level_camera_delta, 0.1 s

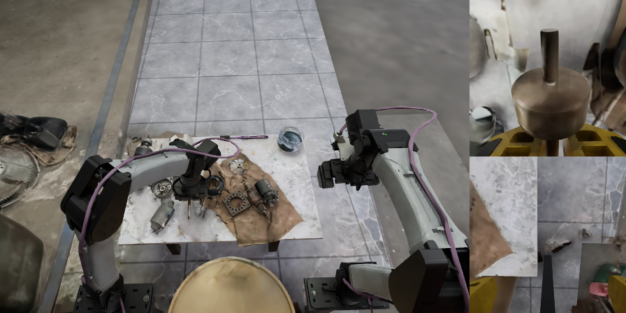R 273 664 377, -1 97 23, 100 -1 7, 81. L -157 806 400, -16 99 5, 98 15 9, 9. Camera 846, -2 82 57, 100 2 0

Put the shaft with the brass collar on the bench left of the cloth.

R500500500500500500501 L493522501499498503491
